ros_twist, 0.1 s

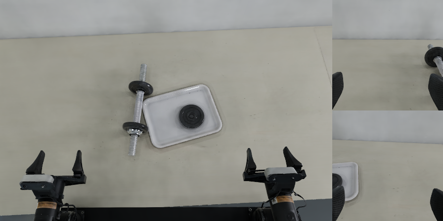R 180 -298 182, 96 1 -29, 1 -100 1, 100. L 181 298 194, 98 -1 -22, -2 -100 -1, 100. Camera 9 -9 982, 36 0 -93, -2 -100 -1

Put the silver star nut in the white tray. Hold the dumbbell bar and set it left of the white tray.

right_twist: {linear: {x: 0.008, y: 0.016, z: 0.011}, angular: {x: -0.23, y: 0.15, z: 0.15}}
right_gripper: {position: 0.072}
left_twist: {linear: {x: 0.010, y: -0.011, z: 0.005}, angular: {x: -0.07, y: 0.16, z: -0.07}}
left_gripper: {position: 0.060}
